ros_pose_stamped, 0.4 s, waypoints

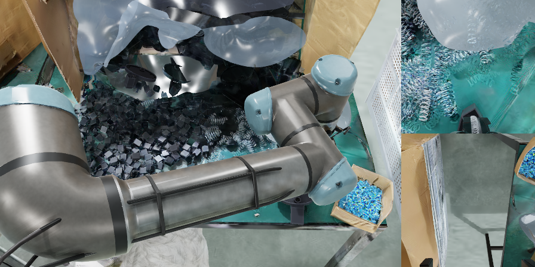R 372 -542 411, 47 -1 -88, 2 100 0, 88. L 440 -186 74, 0 1 -100, 14 -99 -1, 11. Camera -1 -4 842, 56 7 -82, 4 -100 -5
right_pose: {position: {x: 0.3719, y: -0.5421, z: 0.4114}, orientation: {x: 0.009, y: 0.970, z: -0.004, w: 0.243}}
right_gripper: {position: 0.0876}
left_pose: {position: {x: 0.4396, y: -0.1864, z: 0.0738}, orientation: {x: -0.998, y: -0.068, z: 0.002, w: 0.007}}
left_gripper: {position: 0.0111}

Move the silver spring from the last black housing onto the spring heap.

left_pose: {position: {x: 0.4396, y: -0.1863, z: 0.1129}, orientation: {x: -0.998, y: -0.068, z: 0.000, w: 0.004}}
left_gripper: {position: 0.0000}
